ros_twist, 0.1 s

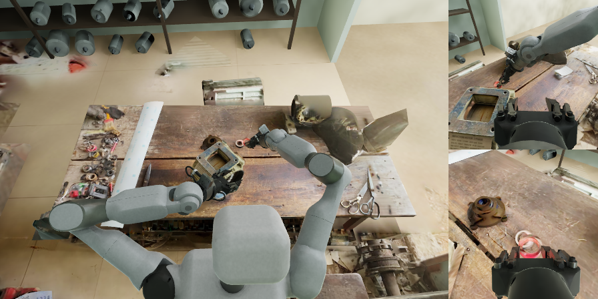R 738 -121 75, 50 38 -78, 64 -77 4, 43. L 392 -32 332, 58 -58 -57, -71 -71 -1, 62. Camera -96 3 1285, 55 1 -84, -3 -100 -3

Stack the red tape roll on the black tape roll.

right_twist: {linear: {x: 0.085, y: 0.094, z: -0.075}, angular: {x: 0.09, y: 0.00, z: -0.04}}
right_gripper: {position: 0.000}
left_twist: {linear: {x: 0.000, y: 0.000, z: 0.000}, angular: {x: 0.00, y: 0.00, z: 0.00}}
left_gripper: {position: 0.062}
